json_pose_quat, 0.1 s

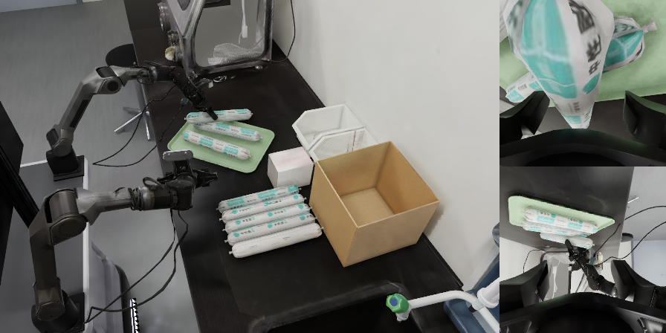R 408 -54 209, 20 84 -50, -98 22 -2, 67. L 563 400 68, 51 -17 -84, -23 92 -33, 76. Camera 336 -886 1039, 21 68 -70, 96 -29 0
{"right": {"position": [0.408, -0.054, 0.209], "rotation": [0.395, -0.547, 0.673, 0.303], "gripper": 0.067}, "left": {"position": [0.563, 0.400, 0.068], "rotation": [0.248, -0.156, 0.947, -0.133], "gripper": 0.076}}

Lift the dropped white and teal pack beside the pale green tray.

{"right": {"gripper": 0.068}, "left": {"position": [0.573, 0.394, 0.058], "rotation": [0.253, -0.156, 0.945, -0.135]}}
